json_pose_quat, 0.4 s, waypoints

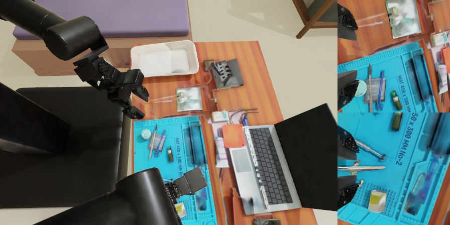R 312 -234 79, 4 0 -100, 36 -93 1, 28. L 249 78 114, 49 -8 -87, -21 -98 -3, 55. Camera 335 -202 714, 1 39 -92, 100 -3 0
{"right": {"position": [0.312, -0.234, 0.079], "rotation": [0.002, 0.983, 0.182, 0.020], "gripper": 0.028}, "left": {"position": [0.249, 0.078, 0.114], "rotation": [0.015, 0.960, -0.106, 0.257], "gripper": 0.055}}

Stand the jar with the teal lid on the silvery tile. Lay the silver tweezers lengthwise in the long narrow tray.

{"right": {"position": [0.315, -0.235, 0.063], "rotation": [0.003, 0.982, 0.191, -0.006], "gripper": 0.027}, "left": {"position": [0.249, 0.033, 0.092], "rotation": [0.023, 0.971, -0.122, 0.204]}}
